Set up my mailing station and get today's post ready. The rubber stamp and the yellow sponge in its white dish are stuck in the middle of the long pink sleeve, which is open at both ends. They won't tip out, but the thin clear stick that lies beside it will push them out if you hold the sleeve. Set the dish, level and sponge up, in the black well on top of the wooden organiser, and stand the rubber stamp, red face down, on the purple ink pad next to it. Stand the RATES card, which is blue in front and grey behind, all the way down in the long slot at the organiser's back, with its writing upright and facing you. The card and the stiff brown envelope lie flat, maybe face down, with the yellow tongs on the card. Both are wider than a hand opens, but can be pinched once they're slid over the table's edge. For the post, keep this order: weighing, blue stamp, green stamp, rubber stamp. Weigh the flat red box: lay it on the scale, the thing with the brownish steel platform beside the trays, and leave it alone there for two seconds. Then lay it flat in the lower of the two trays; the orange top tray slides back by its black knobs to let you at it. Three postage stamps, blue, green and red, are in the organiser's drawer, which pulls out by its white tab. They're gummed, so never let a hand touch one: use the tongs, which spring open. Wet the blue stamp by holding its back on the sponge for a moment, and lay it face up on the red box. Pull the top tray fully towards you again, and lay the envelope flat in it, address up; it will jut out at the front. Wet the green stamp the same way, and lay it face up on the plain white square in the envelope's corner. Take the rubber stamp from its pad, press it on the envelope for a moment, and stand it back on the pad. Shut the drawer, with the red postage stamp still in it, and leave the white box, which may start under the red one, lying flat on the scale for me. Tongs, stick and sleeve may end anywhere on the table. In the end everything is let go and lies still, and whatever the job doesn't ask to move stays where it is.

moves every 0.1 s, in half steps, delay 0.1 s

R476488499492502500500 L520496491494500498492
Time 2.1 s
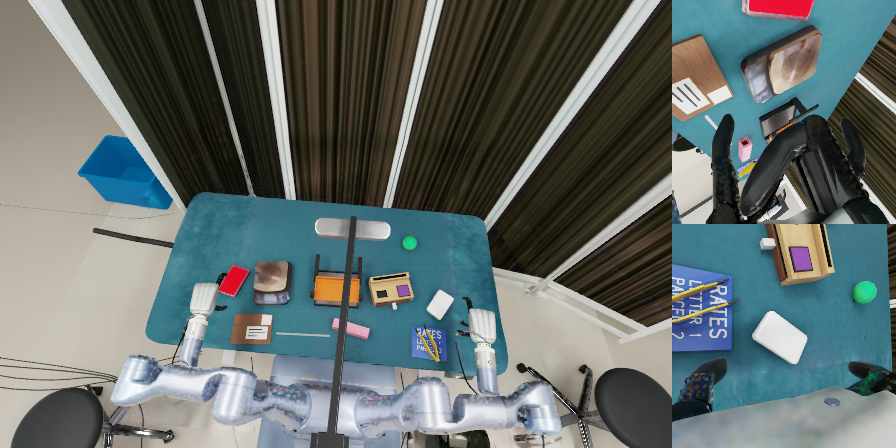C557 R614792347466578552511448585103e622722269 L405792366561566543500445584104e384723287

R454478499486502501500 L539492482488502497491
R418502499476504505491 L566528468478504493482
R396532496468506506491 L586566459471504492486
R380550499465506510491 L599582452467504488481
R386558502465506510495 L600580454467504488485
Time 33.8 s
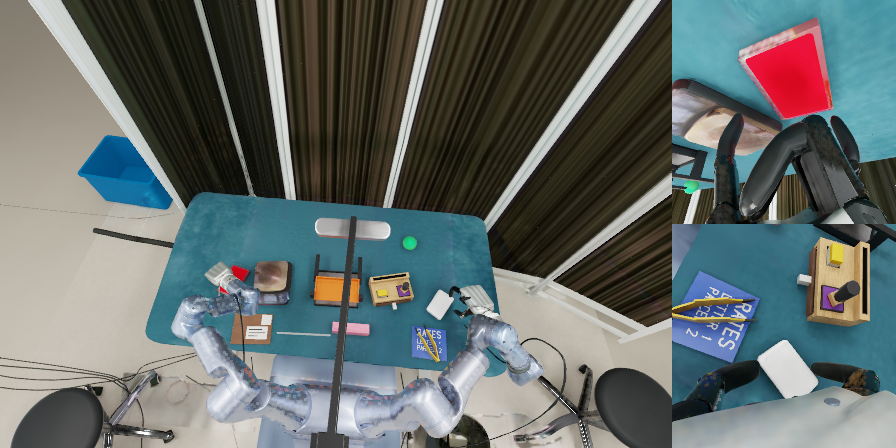C557 R610794358447584509475474593045e605719312 L399820391535585540425500566087e407727326

hold
hold
hold
L498518508496490500510
L497538518492480498510
L507544518492484496509
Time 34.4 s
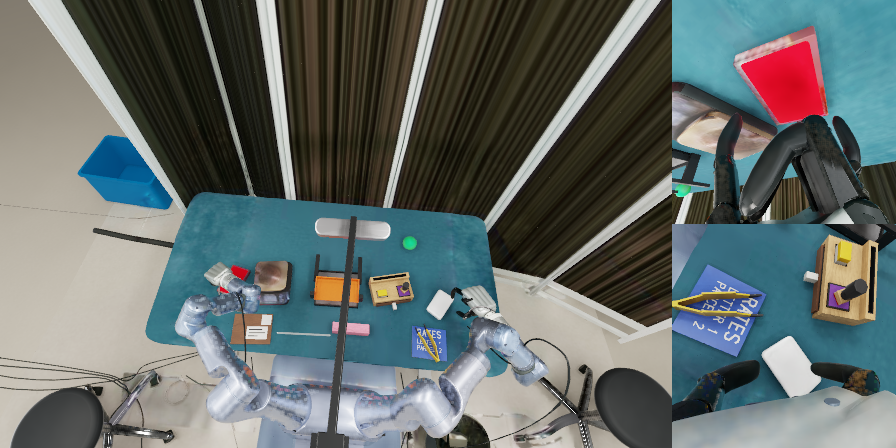C557 R611794358448585508473475593045e606720311 L397822392532586540422500562092e409729327

L507540512494490496507
L504522506498496498505
L504506504
hold
hold
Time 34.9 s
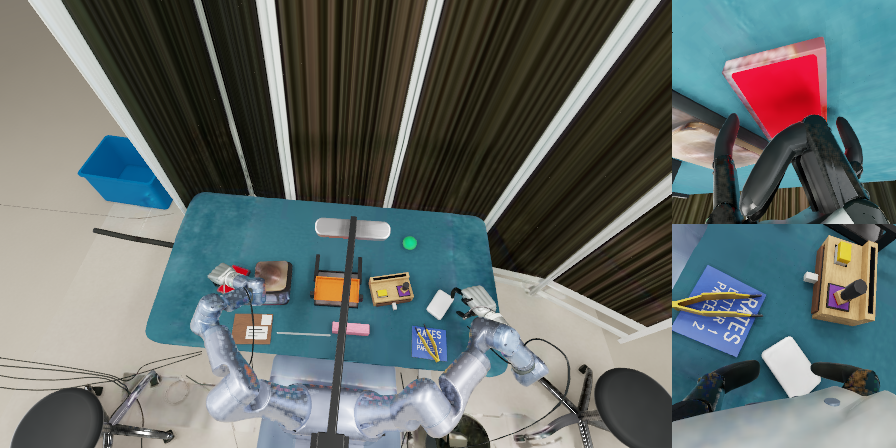C557 R611794358447585508473474593045e606720311 L398829394531586539418504557096e415735329

L502504502
L502510502
L502514502
L502512500
L502512500
L500512500
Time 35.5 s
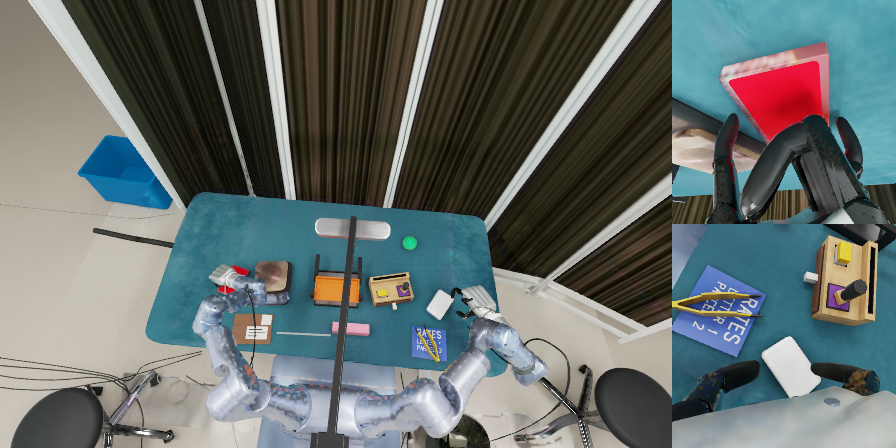C557 R611794358447585508473474593045e606720311 L398832394531586539418504557096e416737329

L500506502
hold
hold
hold
hold
L500500500500500500460
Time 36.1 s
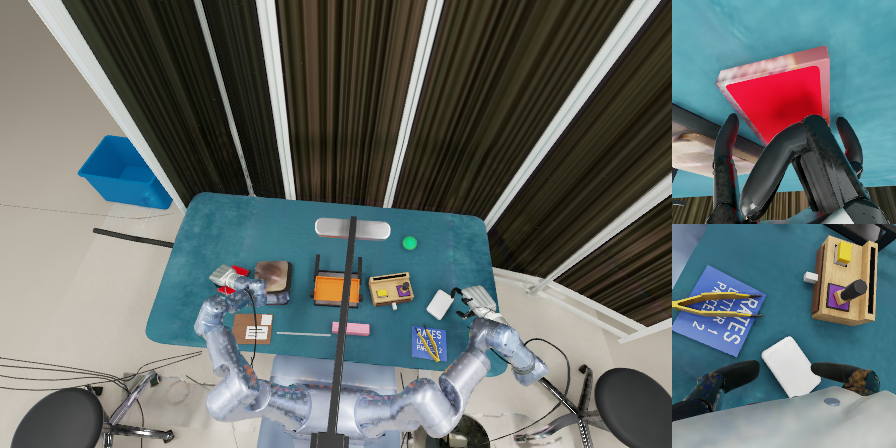C557 R611794358447585508473474593045e606720311 L398832394531586539418504557096e417738329

L500500500500500500460
L500500500500500500481
L500500500500500500481
L500500500500500500481
hold
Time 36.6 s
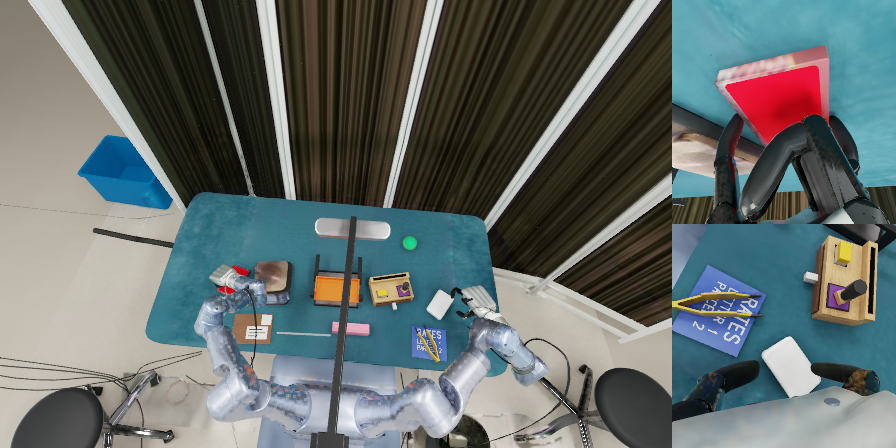C557 R611794358447585508473474593045e606720311 L399832394531586539418504557085e416737329

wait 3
L500462500
L502426500
L508426508502514502490
L525450509502530502490
L542478506500542500490
L546490507500548500490
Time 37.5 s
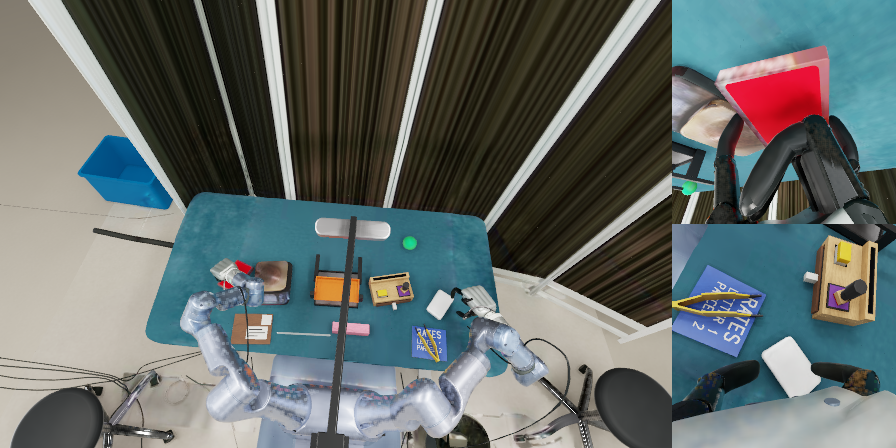C557 R611794358447585508473474593045e606720311 L404820395537587534428504569085e410727328

L550496507500550500490
L550494507502550502490
L550494507502550502490
L552494507500552500490
L551494509500552500490
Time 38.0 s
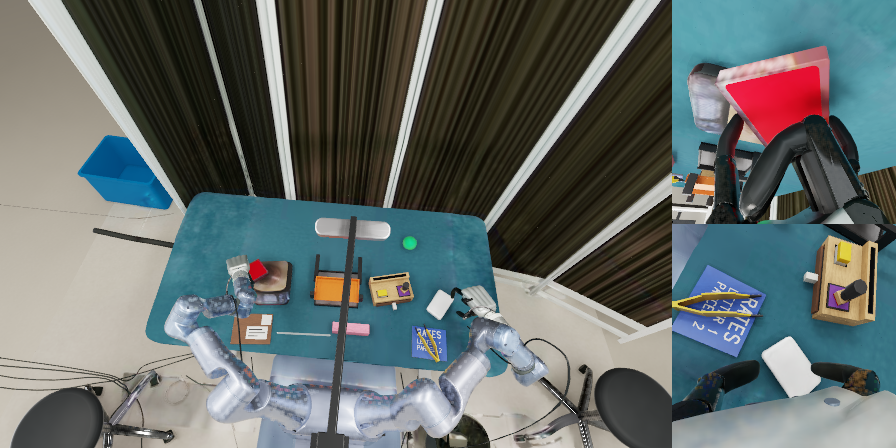C557 R611794358447585508473474593045e606720311 L418819396548586514466504594085e404723324

L551494509500550500490
L550496507500550500490
L550494507500552500490
L544504508500544500490
L537516508502536500490
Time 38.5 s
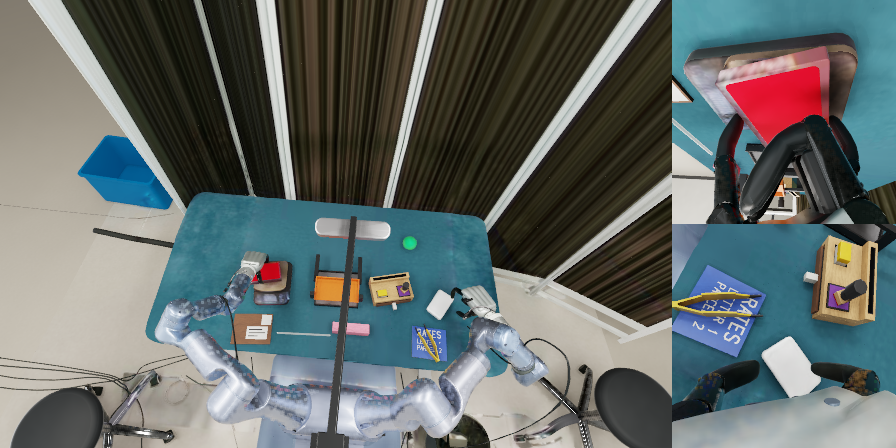C557 R611794358447585508473474593045e606720311 L432819398550586490512504599085e400722320

L522528501500520500490
L508532498
L500518502500500500526
L500504502502500498526
L500498502502500500512
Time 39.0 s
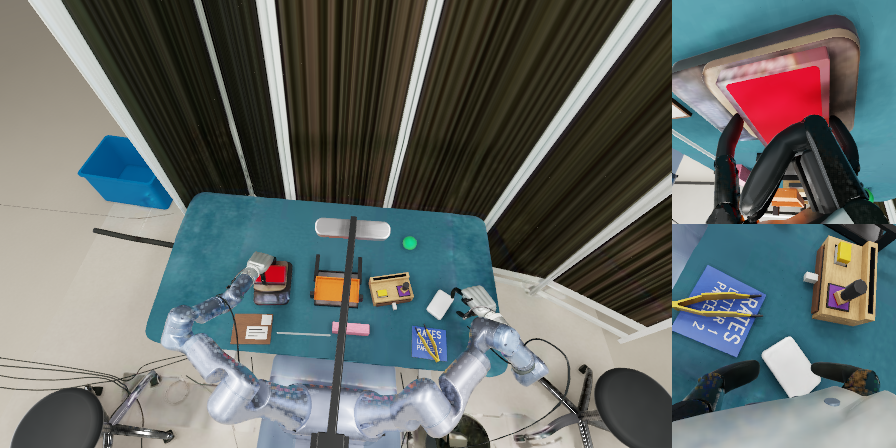C557 R611794358447585508473474593045e606720311 L436825399548586484524504597090e400729318

hold
hold
hold
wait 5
L518472491500498496496
L533444482500496492500
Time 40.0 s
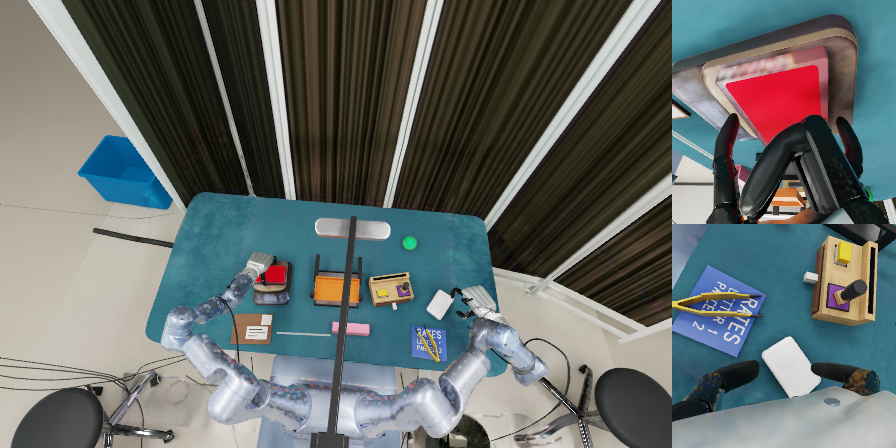C557 R611794358447585508473474593045e606720311 L437823398548586485524504597096e399728318

L562442466499492486487
L579454451499488482488
L593460443499490480483
L589458449499488480487
L591458449499488480483
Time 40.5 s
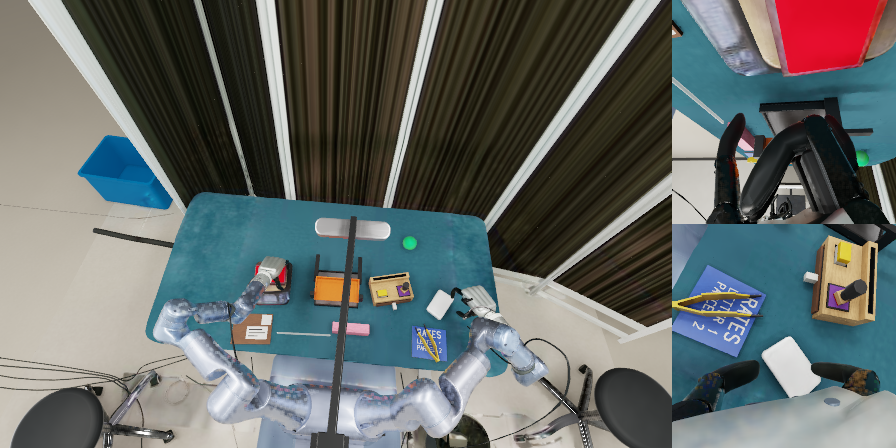C557 R611794358447585508473474593045e606720311 L456811387562578488517502599075e400719321

L593456449501488480488
L595460447499488478484
L593462449499490478488
L562498466499494486494
L533534482500496494500
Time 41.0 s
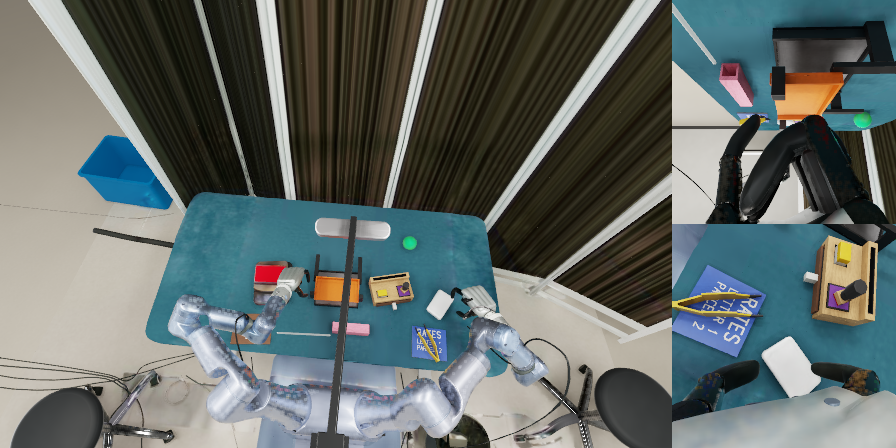C557 R611794358447585508473474593045e606720311 L479801374575566495507500600045e405724325

L510532493
L504512496
hold
hold
hold
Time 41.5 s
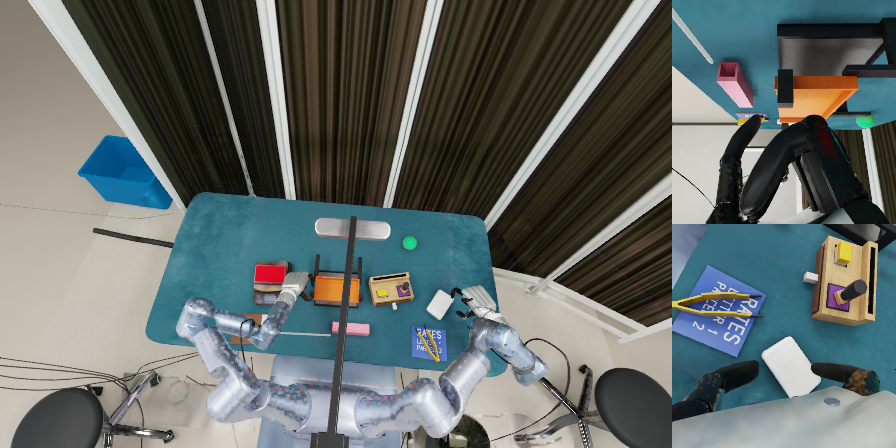C557 R611794358447585508473474593045e606720311 L481805373576565496506500600044e408731326

L500518500
L500536500
L502534496
L502524498
L502512500500502498461
L502504498500500500461
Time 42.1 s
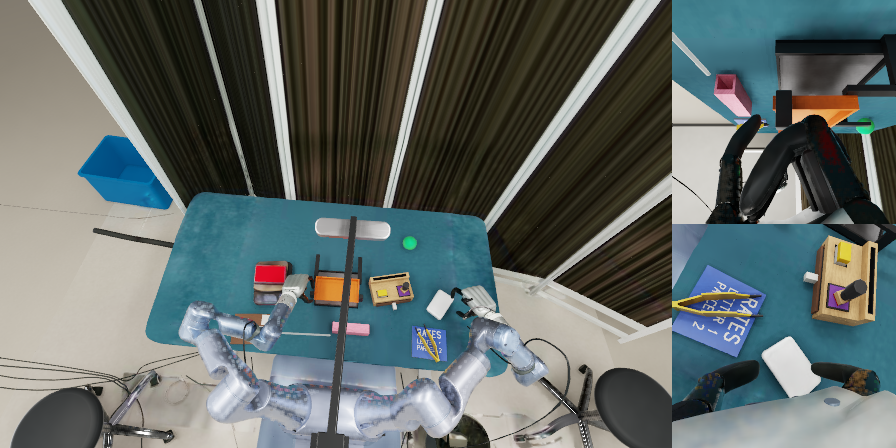C557 R611794358447585508473474593045e606720311 L481811373576564496506500600029e409735325

L502500498500500500492
L504500498498500500491
L502500498498500498491
L502500498
L504500528
